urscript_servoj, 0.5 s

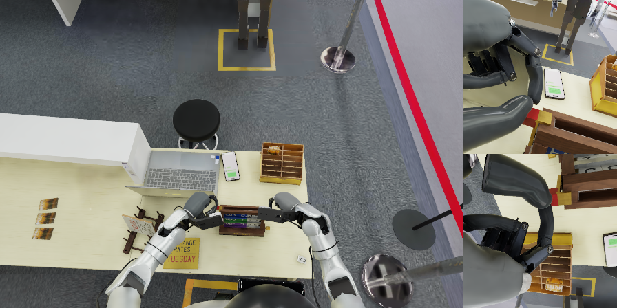R joints -36 -10 25 -85 36 52 17, 450 -87 226, -7 50 -86, 100 1 -8, 0, tips 63 102 98, 62 110 137, 46 91 76, 21 106 83, 1 113 79. L joints -30 18 -40 -76 -28 -3 -3, 451 118 224, 16 -65 -74, -96 8 -27, 0, tips 58 -117 76, 55 -127 120, 32 -104 59, 13 -114 66, -8 -116 61. Camera 71 36 1385, 47 3 -88, 6 -100 0
servoj([-0.6201, -0.1669, 0.4294, -1.4775, 0.6349, 0.9118, 0.2951]) # right
rq_move(255) # right
set_thumb([0.063, 0.102, 0.098]) # right
set_index([0.062, 0.110, 0.137]) # right
set_middle([0.046, 0.091, 0.076]) # right
set_ring([0.021, 0.106, 0.083]) # right
set_little([0.001, 0.113, 0.079]) # right
servoj([-0.5195, 0.3130, -0.6942, -1.3305, -0.4875, -0.0449, -0.0500]) # left
rq_move(255) # left
set_thumb([0.058, -0.117, 0.076]) # left
set_index([0.055, -0.127, 0.120]) # left
set_middle([0.032, -0.104, 0.059]) # left
set_ring([0.013, -0.114, 0.066]) # left
set_little([-0.008, -0.116, 0.061]) # left

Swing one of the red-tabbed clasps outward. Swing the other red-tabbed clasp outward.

servoj([-0.6185, -0.1722, 0.4566, -1.4329, 0.6510, 0.8714, 0.2568]) # right
rq_move(254) # right
servoj([-0.5212, 0.2897, -0.7063, -1.2731, -0.5012, -0.0097, -0.0797]) # left
